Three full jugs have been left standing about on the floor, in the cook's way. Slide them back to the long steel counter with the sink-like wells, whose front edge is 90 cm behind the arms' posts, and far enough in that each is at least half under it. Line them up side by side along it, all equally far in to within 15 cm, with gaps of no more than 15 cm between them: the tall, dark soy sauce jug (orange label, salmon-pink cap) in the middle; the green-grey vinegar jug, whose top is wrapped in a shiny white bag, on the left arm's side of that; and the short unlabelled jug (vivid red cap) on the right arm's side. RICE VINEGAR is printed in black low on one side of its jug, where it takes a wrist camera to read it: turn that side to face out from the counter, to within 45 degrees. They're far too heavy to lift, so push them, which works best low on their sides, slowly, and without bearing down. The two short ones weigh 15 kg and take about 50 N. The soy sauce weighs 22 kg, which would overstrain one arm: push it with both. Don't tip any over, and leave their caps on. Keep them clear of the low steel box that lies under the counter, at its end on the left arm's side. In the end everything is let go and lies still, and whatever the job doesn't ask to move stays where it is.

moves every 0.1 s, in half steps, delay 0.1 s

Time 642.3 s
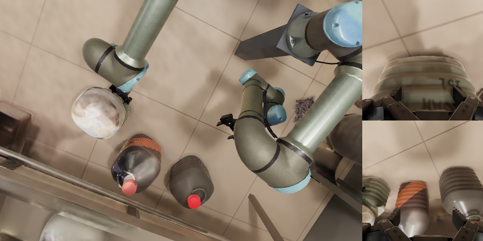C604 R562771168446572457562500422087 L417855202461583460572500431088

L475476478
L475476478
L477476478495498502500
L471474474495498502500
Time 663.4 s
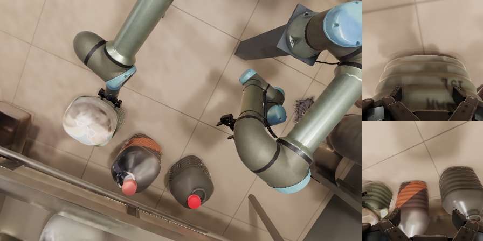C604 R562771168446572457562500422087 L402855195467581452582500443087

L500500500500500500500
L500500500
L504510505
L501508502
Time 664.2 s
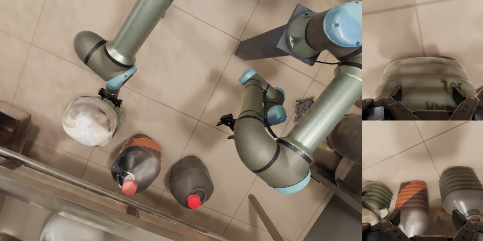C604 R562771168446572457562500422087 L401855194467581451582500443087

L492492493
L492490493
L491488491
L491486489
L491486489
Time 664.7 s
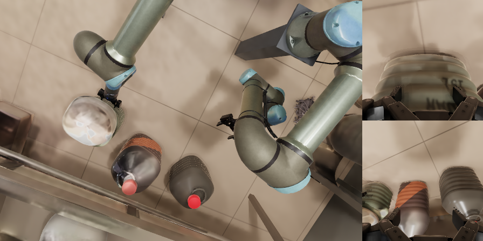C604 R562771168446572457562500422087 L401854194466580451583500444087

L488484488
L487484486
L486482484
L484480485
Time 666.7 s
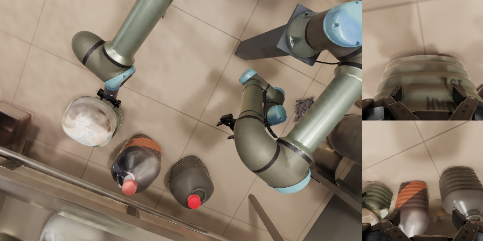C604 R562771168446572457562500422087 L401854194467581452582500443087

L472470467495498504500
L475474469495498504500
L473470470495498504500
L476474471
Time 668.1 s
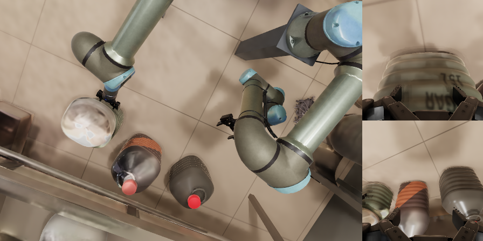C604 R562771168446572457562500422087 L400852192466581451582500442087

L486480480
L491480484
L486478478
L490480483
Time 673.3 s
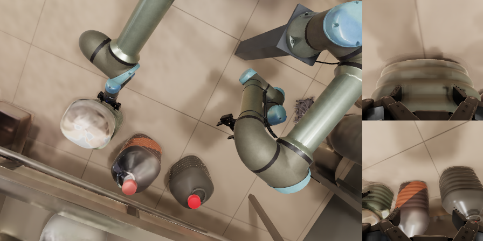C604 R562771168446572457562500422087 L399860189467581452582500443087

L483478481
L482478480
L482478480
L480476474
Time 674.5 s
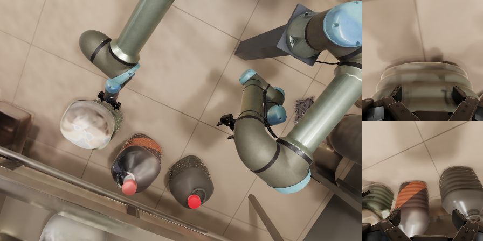C604 R562771168446572457562500422087 L399861190467581452582500443087

hold
L497498497
L497498497
L497498497
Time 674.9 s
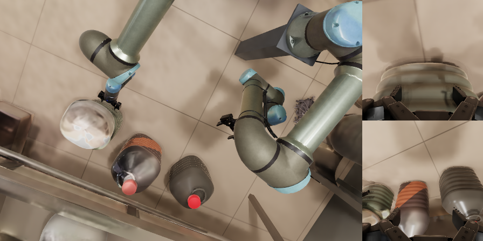C604 R562771168446572457562500422087 L399861190467581452582500443087

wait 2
L492488493496498502500
L486478484495496504500
L485478482495496504500
L491488489
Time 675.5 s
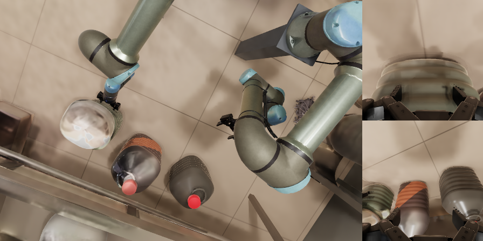C604 R562771168446572457562500422087 L398859188467580450583500444087

L493490490
L491488491
L491486491
L491484489
L490484487
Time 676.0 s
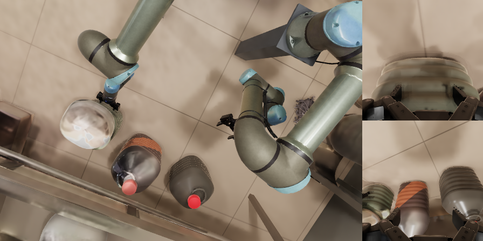C604 R562771168446572457562500422087 L398858189467580451583500444087

L487484486
L487484486
L486482484
L486480484
L486480484
L485478482
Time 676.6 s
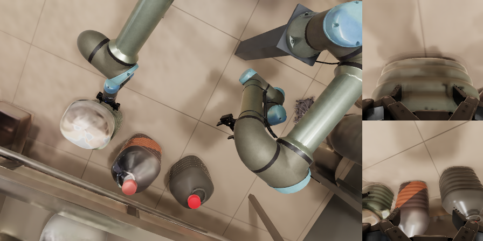C604 R562771168446572457562500422087 L398858189467581451583500444087

L485480482
L485478481
L484478479
L484478479
L483476477
L483476477
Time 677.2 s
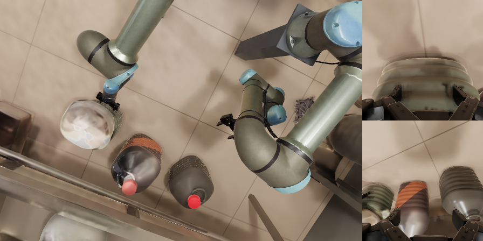C604 R562771168446572457562500422087 L397858188467581451583500444087

L483476477
L483474477
L483474477
L482474475
L482474475495498504500
L480472474495498504500
L482472475495498502500
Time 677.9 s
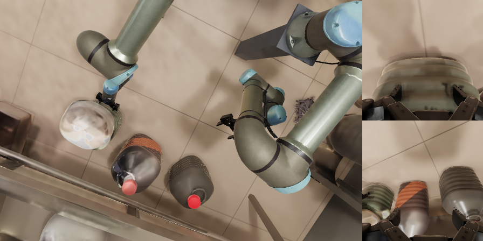C604 R562771168446572457562500422087 L397858188467581452583500444087

L482472475495498502500
L482474475495498502500
L482474475495498504500
L482474475495498504500
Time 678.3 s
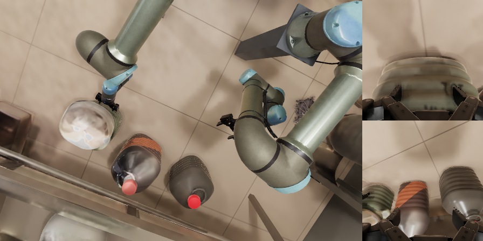C604 R562771168446572457562500422087 L396857187468581451583499445087

L482472475495498504500
L480472476495498504500
L480472474495498504500
L480472474495498504500
L480474474
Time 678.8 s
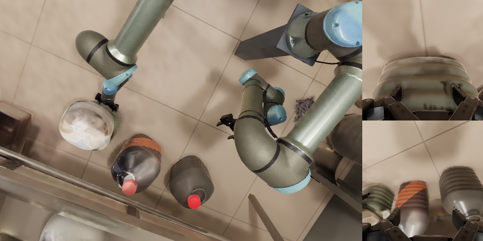C604 R562771168446572457562500422087 L396857187469581451584500445087

L476470471495500504500
L478474470495498504500
L480476474495500504500
L500500500500500500500
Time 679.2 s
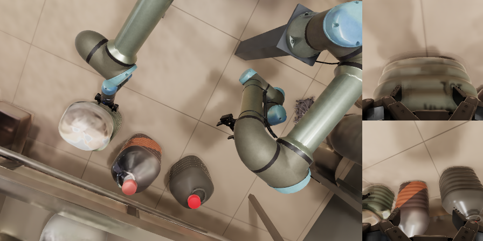C604 R562771168446572457562500422087 L395857186468581451584500446087

L500500500
L494496492
L498500496
hold
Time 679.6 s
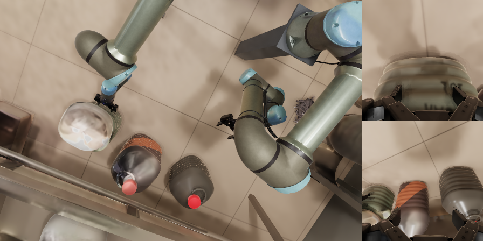C604 R562771168446572457562500422087 L395857187468581451584500445087

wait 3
L495490494498494501500
L485480487496490502500
L483478488496490502500
L483480488
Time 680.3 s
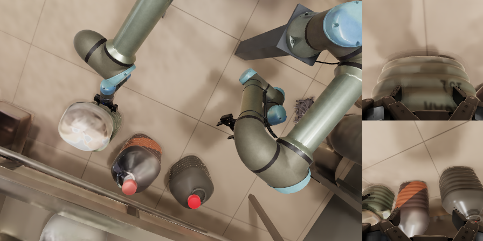C604 R562771168446572457562500422087 L395856186470581449586499449087

L480476485
L479476483
L483478486
L482478484
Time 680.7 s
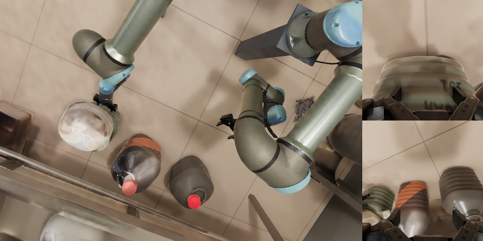C604 R562771168446572457562500422087 L395855186471581449586499450087

L482476484
L481476482
L481474482
L480474480
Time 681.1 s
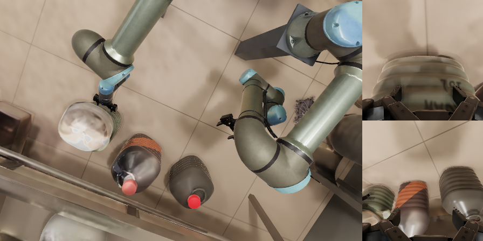C604 R562771168446572457562500422087 L395855186471581449586499450087

L480474480
L479474479
L471466469495500504500
L475472474
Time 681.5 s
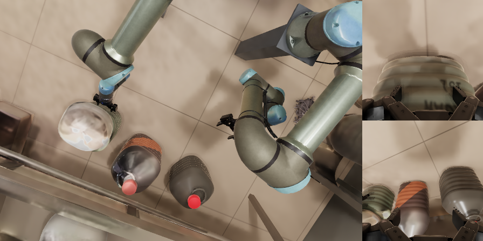C604 R562771168446572457562500422087 L395856187472582450586499450087

L500500500500500500500
L500500500
L506512508
L504510505
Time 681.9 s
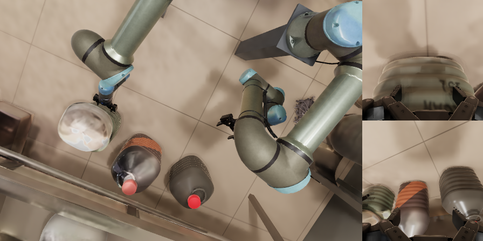C604 R562771168446572457562500422087 L395855187472582450586499449087

L502508504
L493492494497498503500
L484486485494498507500
L485486487494498505500
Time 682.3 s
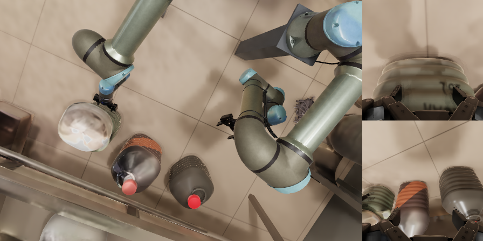C604 R562771168446572457562500422087 L394855186470581449587500450087

L490492493
L492488493
L484482485
L490486492
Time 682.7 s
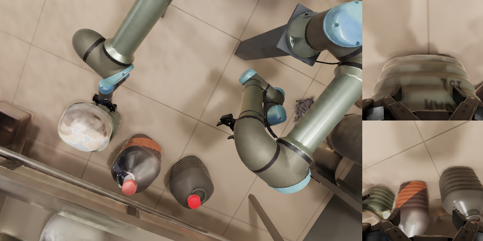C604 R562771168446572457562500422087 L394855186471580448587500450087

L489486490
L489484490
L486484489
L486482489
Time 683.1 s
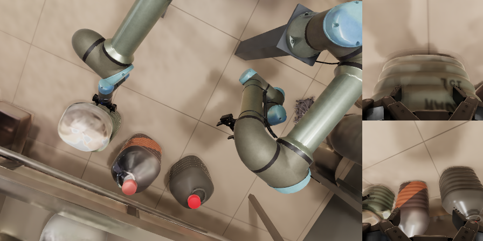C604 R562771168446572457562500422087 L394855186471580448587499450087

L485480487
L485478487
L484478485
L484480483
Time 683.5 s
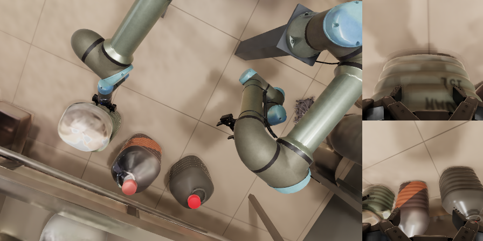C604 R562771168446572457562500422087 L393854186471581448587499450087

L484480483
L483478481
L479474479
L481478478
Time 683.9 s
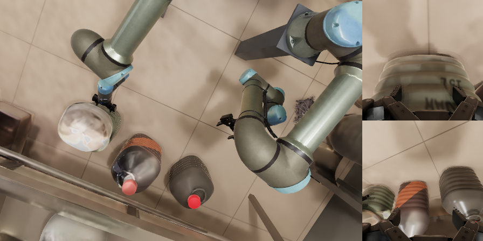C604 R562771168446572457562500422087 L393854186471581449587499450087

L481476478
L480476476
L480476476
L480476474
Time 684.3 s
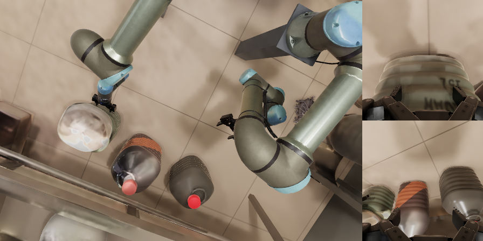C604 R562771168446572457562500422087 L393854186471581449587499450087

L483478477
L480478474
L483478477
L481480473
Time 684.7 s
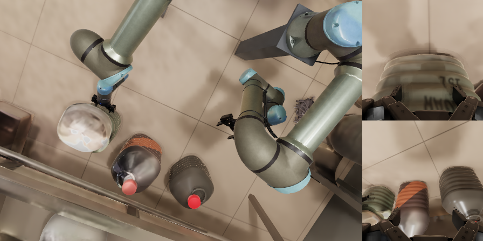C604 R562771168446572457562500422087 L392853184471581448587499450087

L484480479
L482480475
L485480481
L480480476
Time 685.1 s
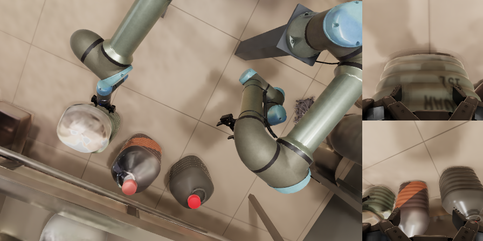C604 R562771168446572457562500422087 L392853184471581448587500450088

L485480481
L483480477
L500500500500500500500
L500500500
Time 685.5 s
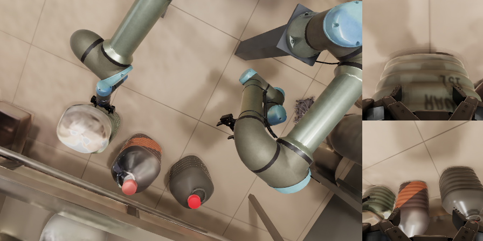C604 R562771168446572457562500422087 L391852183471581448587500450087

L505502506
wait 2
L494486492498502501500
L490476483497506503500
L489476481
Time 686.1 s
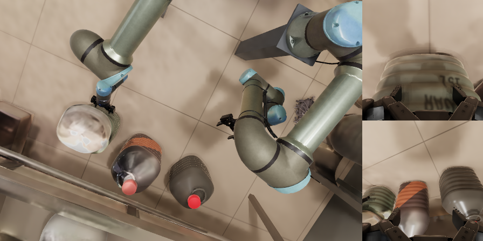C604 R562771168446572457562500422087 L391851183470580449586499449087

L492484486
L492482486
L486480480
L491480484
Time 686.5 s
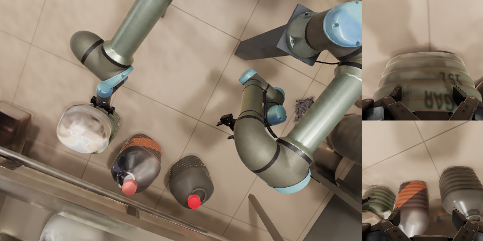C604 R562771168446572457562500422087 L392851183469581449585500448087

L488480483
L488478483
L487476482
L487476482
